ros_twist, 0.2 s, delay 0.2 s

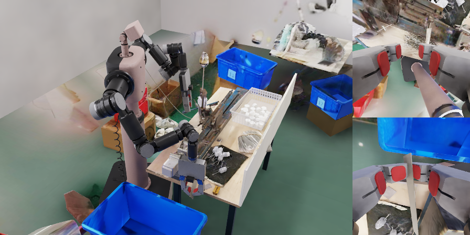R 418 -413 -10, 0 -1 -100, -97 25 0, 0. L 358 144 210, 14 -15 -98, -15 -98 13, 55. Camera 457 -1623 1346, -8 82 -56, 99 10 0

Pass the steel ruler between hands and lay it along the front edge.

right_twist: {linear: {x: 0.000, y: 0.000, z: 0.000}, angular: {x: 0.00, y: 0.00, z: 0.00}}
right_gripper: {position: 0.000}
left_twist: {linear: {x: 0.000, y: 0.000, z: 0.000}, angular: {x: 0.00, y: 0.00, z: 0.00}}
left_gripper: {position: 0.053}
